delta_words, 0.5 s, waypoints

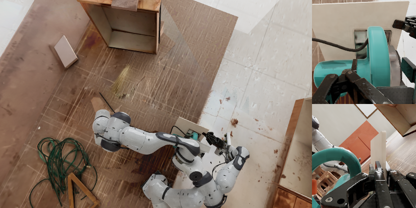R 364 1292 -22, -82 -18 54, 30 67 68, 8. L 254 1181 -93, 18 89 41, 92 0 -40, 72. Camera 1501, -1 99 16, 100 1 0

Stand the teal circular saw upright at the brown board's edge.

R right 0 close 8 L right 4 down 16 away 7 tipaway 0 open 1
